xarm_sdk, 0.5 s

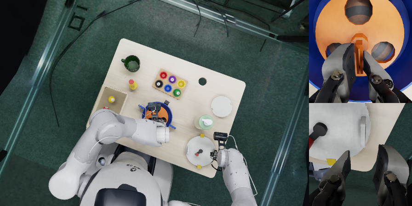R 297 -388 93, 0 0 -100, 23 -97 0, 29. L 367 -17 67, 32 13 -94, 38 -92 0, 8. Camera 334 -13 1535, 8 3 -100, 34 -94 0
right.set_servo_cartesian([296.9, -388.2, 92.5, -179.8, 0.2, 13.1])
right.set_gripper_position(197)
left.set_servo_cartesian([367.3, -16.7, 66.9, -179.8, -20.1, 22.4])
left.set_gripper_position(55)

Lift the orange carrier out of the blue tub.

right.set_servo_cartesian([296.9, -387.9, 92.7, -179.8, 0.2, 13.1])
right.set_gripper_position(203)
left.set_servo_cartesian([366.9, -18.2, 128.4, -180.1, -19.8, 22.5])
left.set_gripper_position(0)
